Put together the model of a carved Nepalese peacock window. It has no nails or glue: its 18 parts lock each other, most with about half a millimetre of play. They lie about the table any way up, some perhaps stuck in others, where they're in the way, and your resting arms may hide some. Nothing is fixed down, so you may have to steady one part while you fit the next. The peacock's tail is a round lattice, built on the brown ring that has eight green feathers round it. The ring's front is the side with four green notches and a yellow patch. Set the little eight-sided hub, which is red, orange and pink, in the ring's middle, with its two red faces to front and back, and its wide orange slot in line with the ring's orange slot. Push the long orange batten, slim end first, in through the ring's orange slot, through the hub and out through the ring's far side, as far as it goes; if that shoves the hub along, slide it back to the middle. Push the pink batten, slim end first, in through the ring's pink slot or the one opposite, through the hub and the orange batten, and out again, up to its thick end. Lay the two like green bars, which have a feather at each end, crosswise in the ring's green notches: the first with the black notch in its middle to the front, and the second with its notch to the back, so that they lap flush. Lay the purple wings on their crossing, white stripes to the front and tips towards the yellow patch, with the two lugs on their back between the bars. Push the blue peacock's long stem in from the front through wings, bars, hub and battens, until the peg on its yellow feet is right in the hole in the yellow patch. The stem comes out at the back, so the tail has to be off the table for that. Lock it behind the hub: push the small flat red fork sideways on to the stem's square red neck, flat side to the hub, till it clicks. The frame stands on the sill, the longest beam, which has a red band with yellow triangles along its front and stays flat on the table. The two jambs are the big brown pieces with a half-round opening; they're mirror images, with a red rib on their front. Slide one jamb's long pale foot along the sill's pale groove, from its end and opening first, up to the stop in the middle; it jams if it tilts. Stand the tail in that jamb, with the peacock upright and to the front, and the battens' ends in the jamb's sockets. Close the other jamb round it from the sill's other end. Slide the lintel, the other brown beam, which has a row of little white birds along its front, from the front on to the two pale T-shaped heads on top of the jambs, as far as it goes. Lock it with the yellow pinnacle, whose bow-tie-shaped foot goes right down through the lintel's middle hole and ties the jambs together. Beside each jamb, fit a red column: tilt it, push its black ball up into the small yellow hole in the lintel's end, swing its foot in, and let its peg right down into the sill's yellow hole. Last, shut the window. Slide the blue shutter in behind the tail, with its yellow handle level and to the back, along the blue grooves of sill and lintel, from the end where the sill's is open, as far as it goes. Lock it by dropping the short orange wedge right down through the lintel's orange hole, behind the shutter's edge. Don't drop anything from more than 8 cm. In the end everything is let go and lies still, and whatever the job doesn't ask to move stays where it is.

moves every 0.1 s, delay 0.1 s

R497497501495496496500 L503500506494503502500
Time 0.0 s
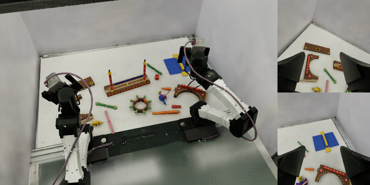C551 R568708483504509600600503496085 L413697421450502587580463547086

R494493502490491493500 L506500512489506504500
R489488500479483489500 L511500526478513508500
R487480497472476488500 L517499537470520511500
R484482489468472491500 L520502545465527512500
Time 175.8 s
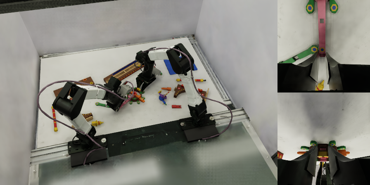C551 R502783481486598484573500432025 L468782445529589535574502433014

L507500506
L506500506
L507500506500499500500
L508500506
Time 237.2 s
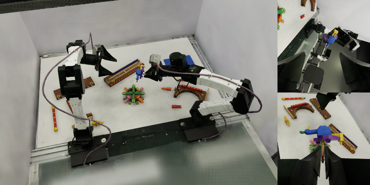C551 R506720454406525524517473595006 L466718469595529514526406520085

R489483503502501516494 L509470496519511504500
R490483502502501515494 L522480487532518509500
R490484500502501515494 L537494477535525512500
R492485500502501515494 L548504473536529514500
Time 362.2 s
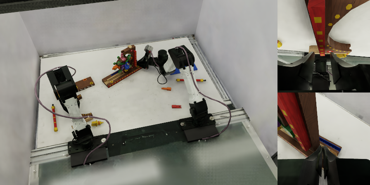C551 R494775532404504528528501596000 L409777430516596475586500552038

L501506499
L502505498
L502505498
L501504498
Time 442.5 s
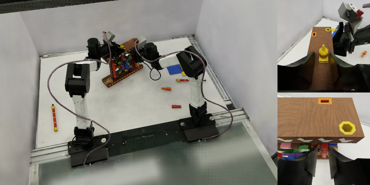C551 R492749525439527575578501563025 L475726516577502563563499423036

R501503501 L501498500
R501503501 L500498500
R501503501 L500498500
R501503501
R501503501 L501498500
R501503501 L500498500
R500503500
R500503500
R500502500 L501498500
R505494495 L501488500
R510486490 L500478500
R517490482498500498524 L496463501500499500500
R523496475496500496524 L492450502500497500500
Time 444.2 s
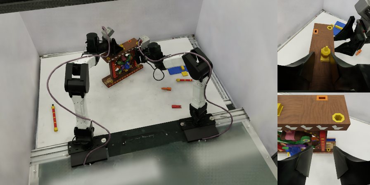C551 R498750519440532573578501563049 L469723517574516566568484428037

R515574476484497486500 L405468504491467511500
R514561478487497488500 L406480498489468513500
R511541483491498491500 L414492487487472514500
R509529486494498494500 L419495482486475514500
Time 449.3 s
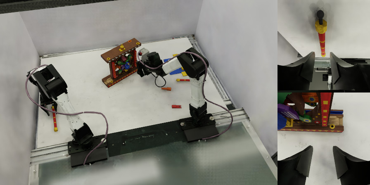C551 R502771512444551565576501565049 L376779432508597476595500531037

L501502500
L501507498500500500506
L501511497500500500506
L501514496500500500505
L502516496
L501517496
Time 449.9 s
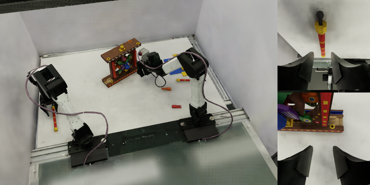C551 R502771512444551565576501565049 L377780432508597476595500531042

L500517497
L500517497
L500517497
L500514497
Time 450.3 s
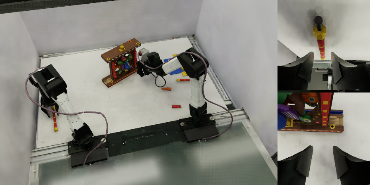C551 R502771512444551565576501565049 L377783432508597476595500531042

L499511498
L499508498
L500507497
L500507497
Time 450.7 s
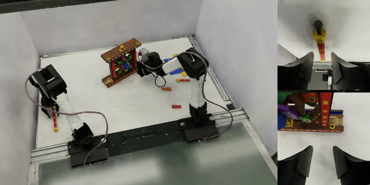C551 R502771512444551565576501565049 L377784432508597476595500531042

L500507497
L500506497
L499504498
L499502499
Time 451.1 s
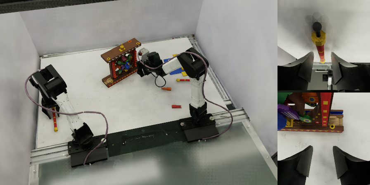C551 R502771512444551565576501565049 L377785431508597476595500531042

hold
hold
L500500499499500499460
L500500499499500499460
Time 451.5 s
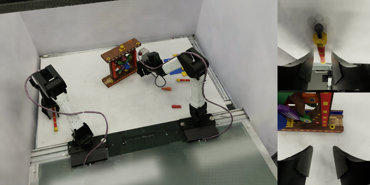C551 R502770512444551565576501565049 L377786431508597476595500531030

L500500499499500499471
L500499500500500499489
L500499500500500499489
L500499500500500499489
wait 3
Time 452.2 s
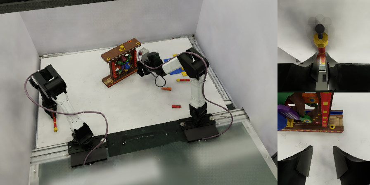C551 R502770512444551565576501565049 L376786431508597476595500531013

hold
hold
hold
R496495494499502500500 L501489500
R492489487499504500500 L501478500
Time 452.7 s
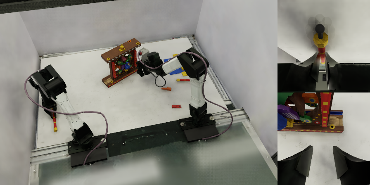C551 R502770512444551565576501565049 L377786431508597476595500531013

R487478474498507499500 L508460508505501503490
R486471463496511499500 L514444518510502506490
R491467455496515498500 L530433532520503510490
R499469452495518497500 L543427546527504512490
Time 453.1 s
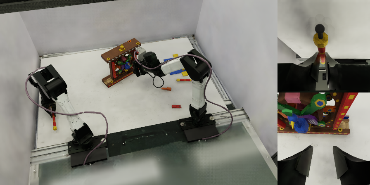C551 R495760504443548567577502564049 L378778431507597477595500531013

R510477457495520495500 L558436555534506511490
R517485462495520494500 L569450553536506506490
R522495474496518493500 L575467550537506501490
R523502481497516493500 L575475555539506498490
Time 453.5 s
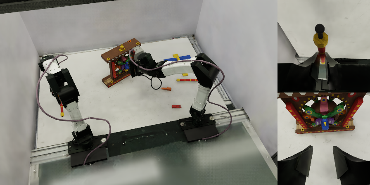C551 R491746489448546572582505557049 L394759444495600505598504521013

R521508491497512493500 L576480560542508494490
R517511497497509493500 L579481562544510491490
R514512500498507494500 L582483560545512486490
R511511501498506495500 L585482559545513483490
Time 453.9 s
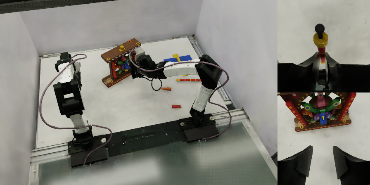C551 R494745486454548575586504551049 L416756455502594534599495510013

R510510501498505495500 L589481555544516479490
R509511500498505495500 L592479552543518477490
R508509500499504496500 L595479544542521473490
R505508500499503497500 L597477538541523471490
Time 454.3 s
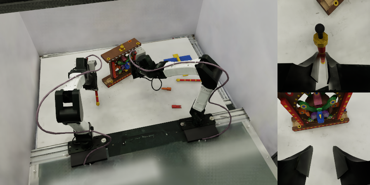C551 R496746486457549576588502548049 L441759464523579557597479490013

R502507500 L587475534539523471490
R501506500 L577472532537523472490
R500505500 L552472539532519476490
R499505499 L533474543528516481490
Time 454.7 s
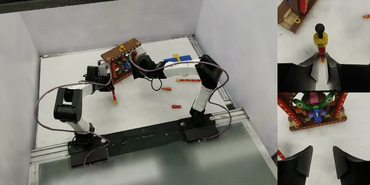C551 R497746486460550577589501545049 L464763471553555565585461464013

R499504500 L514471544524512486490
R499503500 L501471543521508491490
R499502500 L492472541522505497490
L490473539523505502490
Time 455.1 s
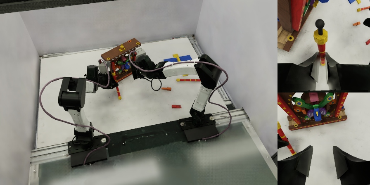C551 R497747486460551577589501546049 L466764479562544565578455456012

L491474534524505505490
L490476532524504507490
L493478525521503506490
L497479519518503505490
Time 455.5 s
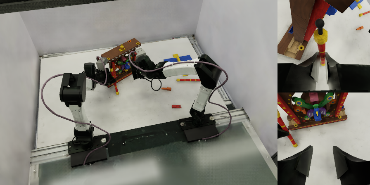C551 R497748486460551577589501546049 L462763486563539567577461450012

L499480515515502504490
L499481513514501504490
L499482513513501503490
L500482512513501503490
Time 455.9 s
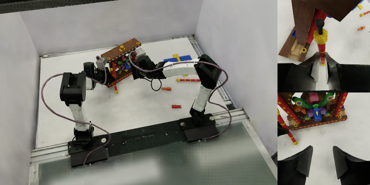C551 R497748486460551577589501546049 L462762487563538568577464448012

L500482512512501502490
L501484510509500500490
L502486507507500499490
L502489505505500499490
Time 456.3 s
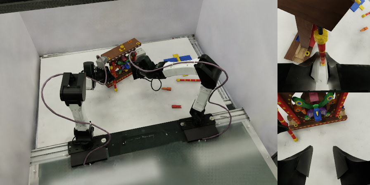C551 R497748486460551577589501546049 L461760489562534570578470445012

L502492502
L502495500
L502497499
L502498499
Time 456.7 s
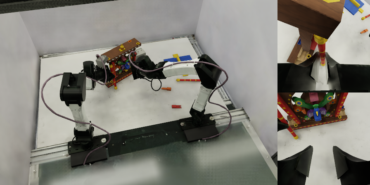C551 R497748486460551577589501546049 L461758491562532572578473444012

L502498499
L502498499
L502499498
L501499498
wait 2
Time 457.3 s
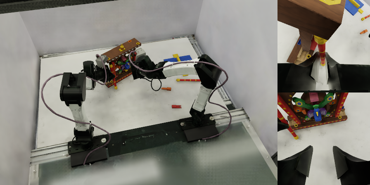C551 R497747486460550577589501546049 L461758491562531572578472444012

L500499499
L500500500501500499490
L499501500502500499490
L499501501503500499490
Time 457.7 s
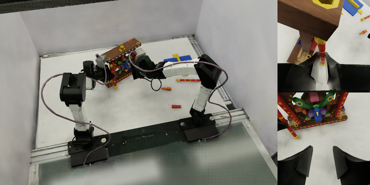C551 R497747486460550577589501546049 L461757491562531572578472444012

L500502500504500499490
L499504499504500498490
L499507498504500498490
L498507499504499498490
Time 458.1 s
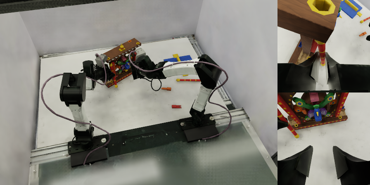C551 R496747486460550577589501546049 L461756491562528573578473444013

L498506501505500500490
L497505502505500501490
L495504503506500502490
L495503504507500503490
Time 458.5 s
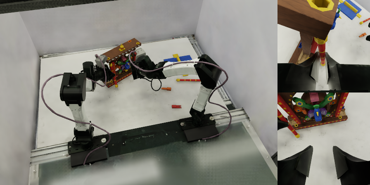C551 R496747486460550577589501546049 L461756492562525574578473443012

L495503503507500503490
L495503503506500503490
L495503502506500503490
L495503503506500503490
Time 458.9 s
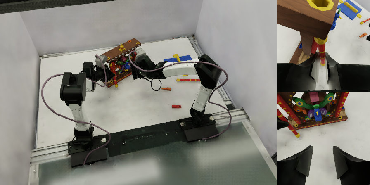C551 R496747486460550577589501546049 L461756492562525574578474443012

L495503502506500503490
L495503502505500503490
L496503502504500502490
L497503501
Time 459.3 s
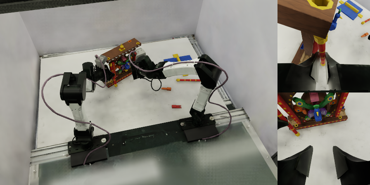C551 R496747486460550577589501546049 L460756493562523575579479442012

L500504500
L501505498
L501505497
L501505497
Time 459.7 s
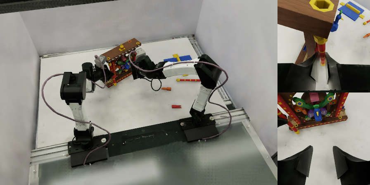C551 R496747486460550577589501546049 L460755493561521576579481442013

L501505497
L501504497
L501504497
L500502498499500501490
L499499499500500501490
L498496500501499502490
L497494501502499503490
L497491501502499503490
L497487502503499503490
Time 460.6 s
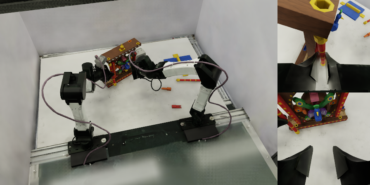C551 R496747486460550577589501546049 L460756493561521576579482441013

L497486502503499502490
L497486503503499502490
L497486503503499501490
L497486504503499501490
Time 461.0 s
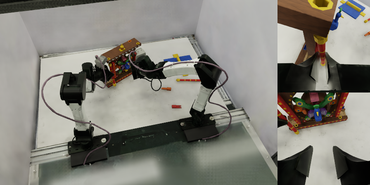C551 R496747486460550577589501546049 L459756493561523576579483441013

L498486504503499501490
L498486504503499501490
L498486504503499501490
L498487505504499501490
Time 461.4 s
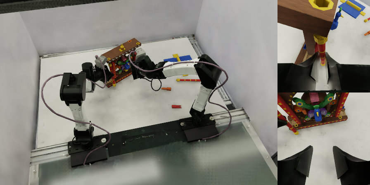C551 R496747486460550577589501546049 L459756492561523575579483441013

L498490506503498500490
L498497504
L499501502
L499502501
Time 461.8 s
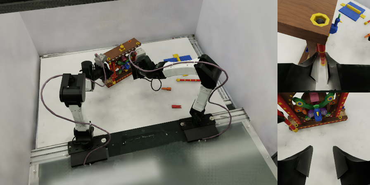C551 R496747486460550577589501546049 L459752493561521577580485441013

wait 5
L500501501501500501490
L499501502503500502490
L498500503504500504490
L498501503505500505490
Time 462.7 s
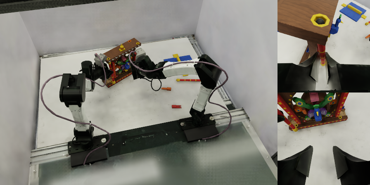C551 R496747486460550577589501546049 L459752494560520578580486442013

L497502503506500506490
L497502503507501506490
L498502503507501506490
L498503503507501506490
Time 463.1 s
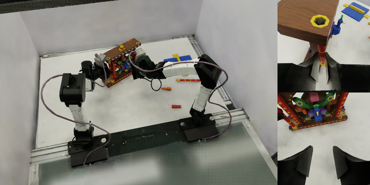C551 R496747486460550577589501546049 L458752495559519579581491442013

L497503502506501506490
L497503502506501506490
L499503500505501504490
L499503500504501503490
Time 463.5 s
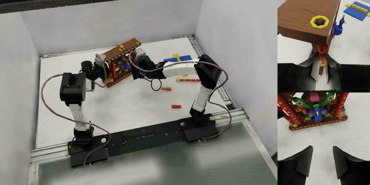C551 R496747486460550577589501546049 L457752496558518580581497442013

L500503499503501503490
L500503498502501502490
L500504498502501502490
L500504498
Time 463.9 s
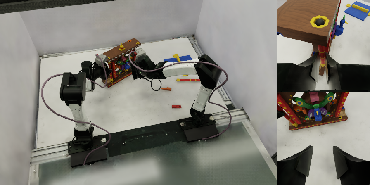C551 R496747486460550577589501546049 L457752497558518580581499442013

L500503498
L500503497
L501503498
L501503498
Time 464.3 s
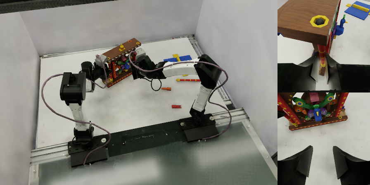C551 R496747486460550577589501546049 L457752496558517580581501441013

L501502498
L501502499
L501502499
L501502499
L501502499
L501502499
L501502499
L501502499
L501502499
L501502499
L501503499
L500504498498501500490
L500504498
L500503499
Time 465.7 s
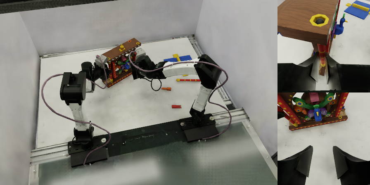C551 R496747486460550577589501546049 L457752496558517580581501441013

L499503499
L499503499
L499502499
L499502499
hold
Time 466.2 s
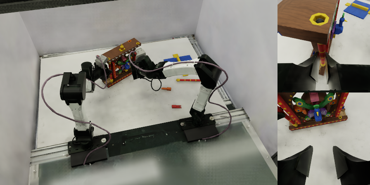C551 R496747486460550577589501546049 L457753496559517579580501440013

hold
hold
hold
hold
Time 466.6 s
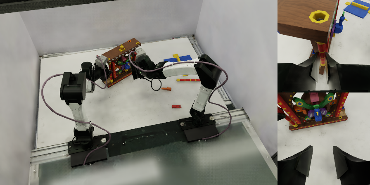C551 R496747486460550577589501546049 L457753496559518579580500440013

L499499501
hold
L500500501
L500501501501500501490
L500502501
L500503501
L500506501
L500508501
L500507501
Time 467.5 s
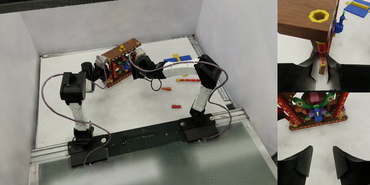C551 R496747486460550577589501546049 L457753496559518579580501440013

L501506500
L500504499
L501504499
L500504499
L500504499
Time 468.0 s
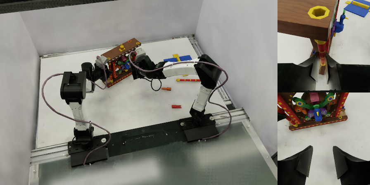C551 R496747486460550577589501546049 L457754496559518579580501440013

L500503500
L500502500
L500502500
hold
